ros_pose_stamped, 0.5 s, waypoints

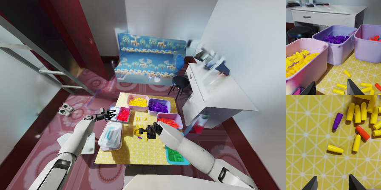R 386 16 177, 3 29 -96, 100 2 4, 34. L 554 317 254, 37 -92 -9, -93 -37 -1, 34. Base. Camera 159 61 1003, 63 0 -78, 0 -100 0
right_pose: {position: {x: 0.3857, y: 0.0159, z: 0.1766}, orientation: {x: -0.691, y: -0.708, z: -0.115, w: 0.092}}
right_gripper: {position: 0.0343}
left_pose: {position: {x: 0.5538, y: 0.3166, z: 0.2540}, orientation: {x: 0.608, y: -0.416, z: 0.563, w: 0.375}}
left_gripper: {position: 0.0336}
base: {forward: 0.0000, left: 0.0000, turn_left: 0.000}

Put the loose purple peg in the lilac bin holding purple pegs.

right_pose: {position: {x: 0.3859, y: 0.0554, z: 0.0787}, orientation: {x: -0.721, y: -0.672, z: -0.124, w: 0.115}}
right_gripper: {position: 0.0361}
left_pose: {position: {x: 0.5539, y: 0.3168, z: 0.2540}, orientation: {x: 0.608, y: -0.416, z: 0.563, w: 0.374}}
left_gripper: {position: 0.0350}
